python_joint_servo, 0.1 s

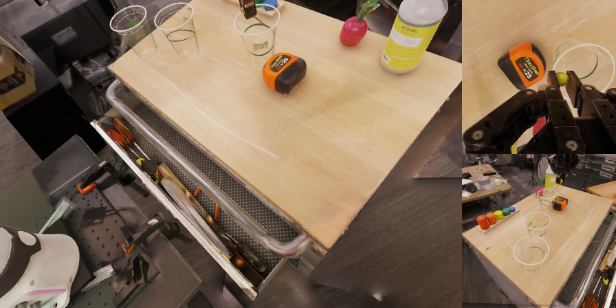R joints -111 -52 90 -111 57 107 -12, 604 -35 172, 7 0 -100, 45 89 3, 15. Camera 320 -372 451, 20 46 -86, 71 -68 -20
arm.servo_j([-1.939, -0.900, 1.570, -1.930, 0.988, 1.868, -0.210])
arm.gripper.move(0.015)

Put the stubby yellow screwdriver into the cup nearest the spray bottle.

arm.servo_j([-2.121, -0.935, 1.689, -1.654, 0.950, 1.719, -0.063])
arm.gripper.move(0.000)
